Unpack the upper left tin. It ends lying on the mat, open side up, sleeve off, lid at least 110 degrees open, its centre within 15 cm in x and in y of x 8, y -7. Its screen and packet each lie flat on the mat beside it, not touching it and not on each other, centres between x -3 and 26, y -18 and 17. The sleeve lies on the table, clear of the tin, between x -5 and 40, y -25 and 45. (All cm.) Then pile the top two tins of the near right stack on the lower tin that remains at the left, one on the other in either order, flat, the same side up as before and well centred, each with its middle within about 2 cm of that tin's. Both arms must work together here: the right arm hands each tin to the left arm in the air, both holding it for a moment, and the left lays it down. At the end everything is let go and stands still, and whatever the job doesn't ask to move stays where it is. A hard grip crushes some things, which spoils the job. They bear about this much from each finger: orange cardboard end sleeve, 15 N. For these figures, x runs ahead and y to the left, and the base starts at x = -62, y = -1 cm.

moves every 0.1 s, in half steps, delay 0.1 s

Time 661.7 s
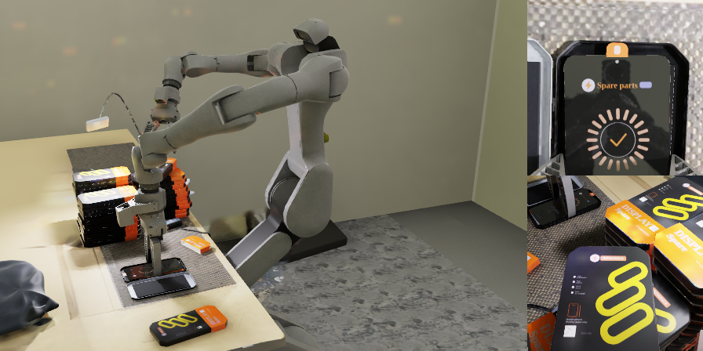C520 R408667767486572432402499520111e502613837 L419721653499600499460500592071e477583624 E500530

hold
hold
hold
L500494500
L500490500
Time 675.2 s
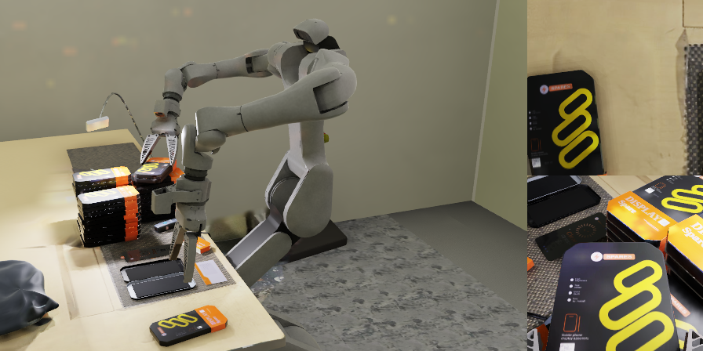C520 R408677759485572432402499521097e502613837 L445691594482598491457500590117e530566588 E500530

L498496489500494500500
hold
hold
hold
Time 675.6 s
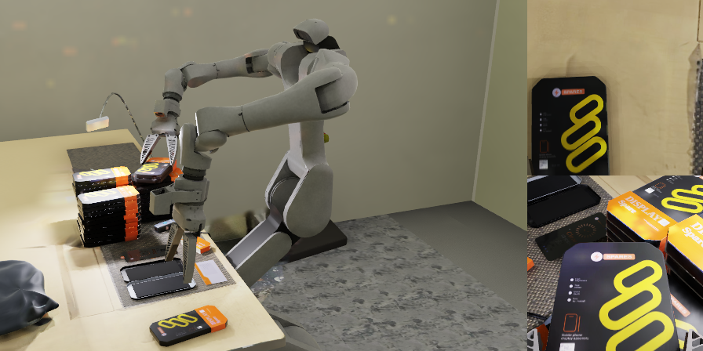C520 R408677759485572432402499521097e503613837 L445690593482598491455500589117e530566588 E500530

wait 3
R500494500
R500486500
R508458501
R518432498
R530448464497510501490 Le494478506
R535472430493518502490 Le491474507
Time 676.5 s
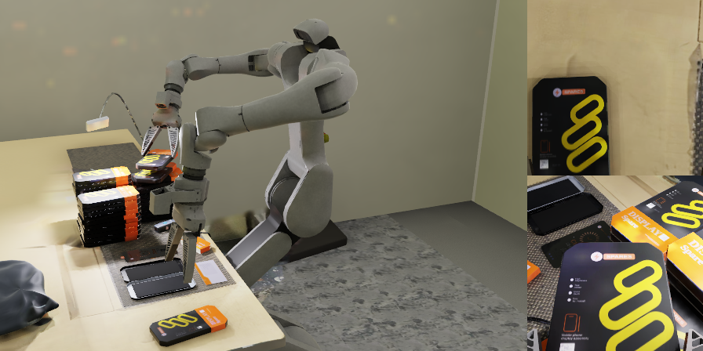C520 R410668758483572433403498523097e506613837 L448692593485598491454501589117e530565588 E500530

R543490401490522503490 L479482499500500506500
R542498387490526503490
R546504381490526503490e535528491 L506506500
R542500381489526507490e523532489 L504504501e488474509
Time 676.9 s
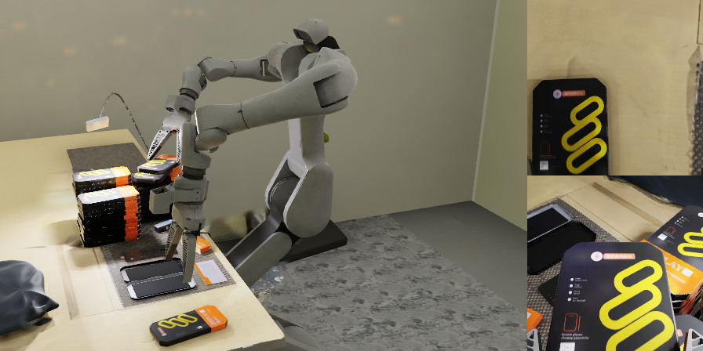C520 R418668736469567433409499541097e513619836 L445690593482598491454500589117e529562589 E500530

R544502382489524507490 Le486470510
R540498380489524507490 L482482496
R528498383491524507490
R522498383493524508490 L509506499
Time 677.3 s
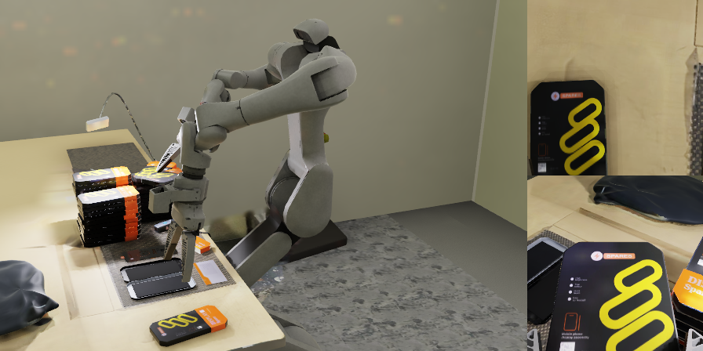C520 R428673713456563436418501557097e512627832 L444689593481598491455500589117e528559590 E500530

R506500381494522511490 L507506498e488478509
R493502381494522511490e386576426 Le486474510
R473510378496524511490e418628372 L475490512
R465514365494524511490e458658322 L474502531499498504500
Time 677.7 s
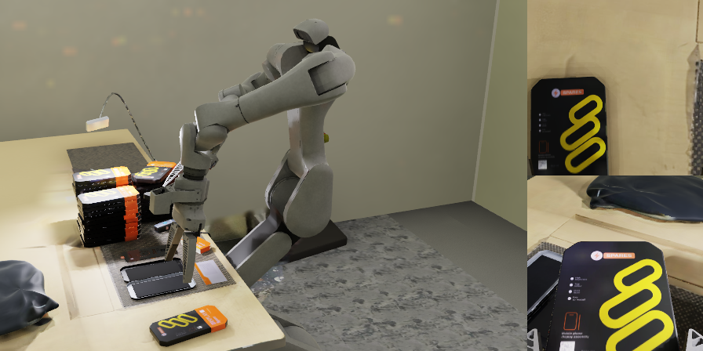C520 R432679697448561441425501566097e502636824 L444690593481598491454500589117e525557591 E500530

R453524350496522511490e486654292 L454510558496496505500
R454528342495520507490e504622289 L439512584496496505500
R452530358495518502490e513574318 L431516594494498504500
R454540384496516501490 L433520595492496506500
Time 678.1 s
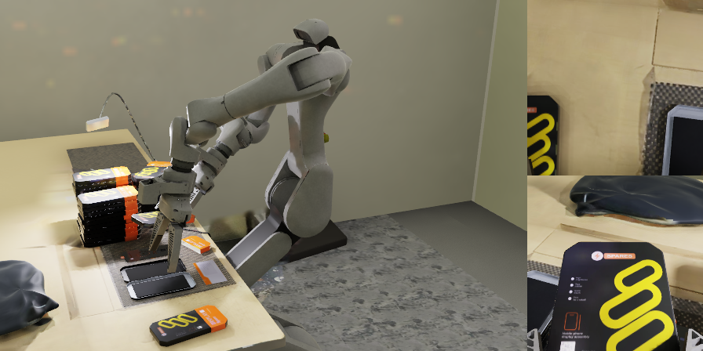C520 R425690670437559450437499578096e502660789 L429689609476596488451498587117e513556596 E500530

R461550393498516499490 L433522595492496506500
R459550394498516499490e524510366 L433522593494498504500
R463534417498514499490e531502388 L433520589494496504500
R485526435497510497490 L430520586492496506500
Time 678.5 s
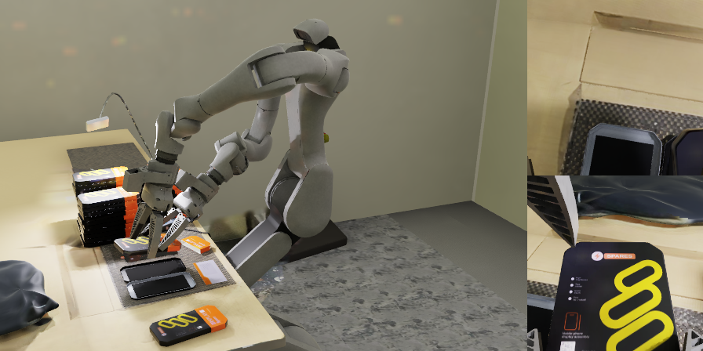C520 R418701654432559456444498583096e504664768 L415690627472595485449498586117e498557605 E500530

R490510467 L448520564492498504500
R492494487 L466518541495498502500
R492490497e522498485 L485512512
R492492497e522498485 L498508495e490492518
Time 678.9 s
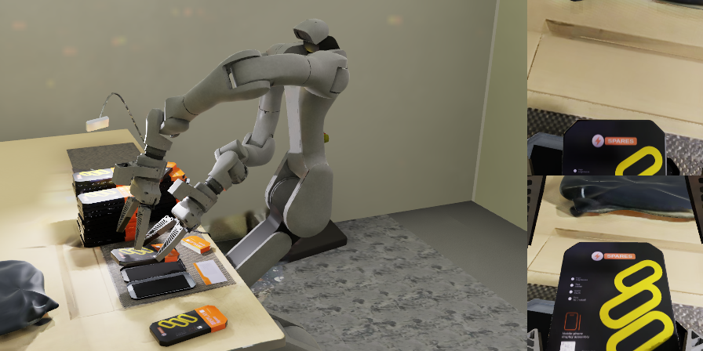C520 R417704648431559458447499585096e507663759 L405692640469593482447498585117e487560615 E500530

R505502498 L503506486
L498502487
R495496502 L501504485
R496496501 L501504485
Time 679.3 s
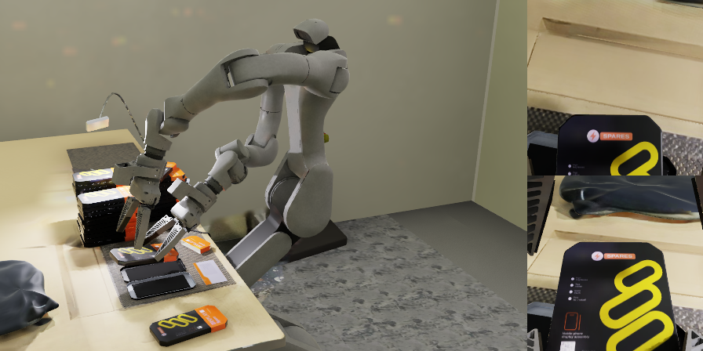C520 R417704647432560458447499585096e509663757 L405692640469593482447499585117e486560616 E500530

R497496501 L498502493
R497498501 L499502496
R502502501 L501502496
hold
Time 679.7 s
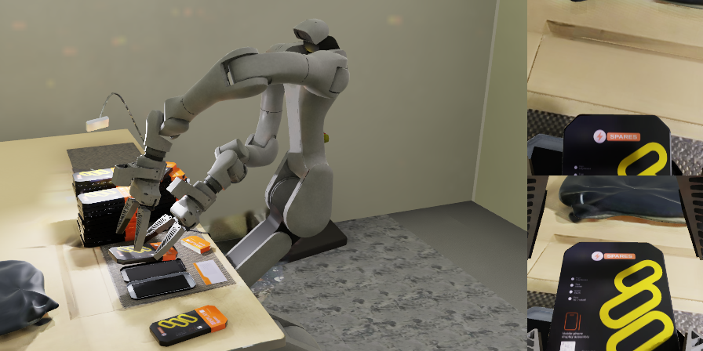C520 R416703647431559458447500585096e509663757 L405692639469593481447500585117e486560617 E500530

hold
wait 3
L496512499
L493524495
L488542492498502499500
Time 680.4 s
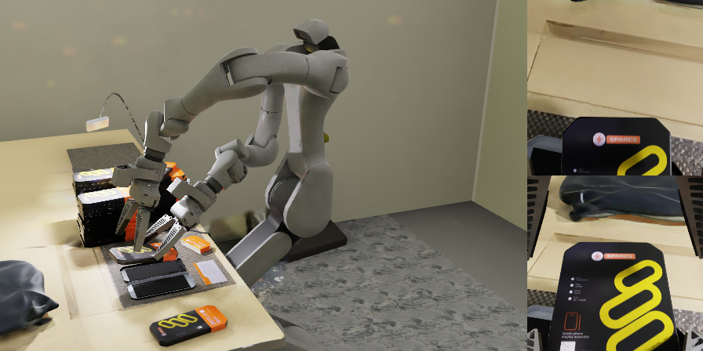C520 R417703647431559458447499585096e510663757 L404694639469593481447499585117e485560617 E500530

L484552490
L493540495
L499522497
L501510498498502499491
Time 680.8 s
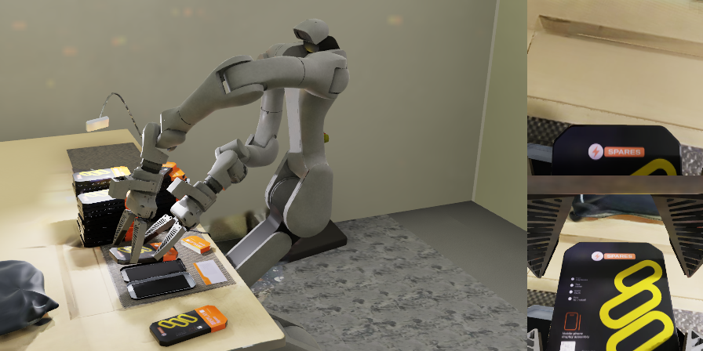C520 R417703647431559458447499585096e510663757 L402701638469593481447500585117e482565619 E500530

L501506498498502499491
L500502500498500499483
L501502498498500499483
L501500498500500500483
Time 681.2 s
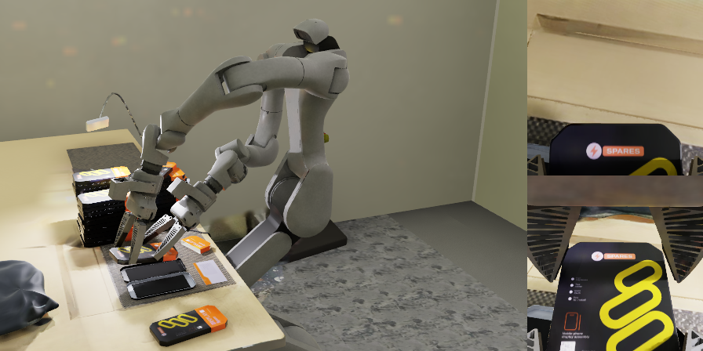C520 R417703647431559458447499585096e510663757 L402702638469593480447501585098e482566619 E500530

L499500497500500500483
L499500497500500500491
L500500500500500500491
L500500500500500500491
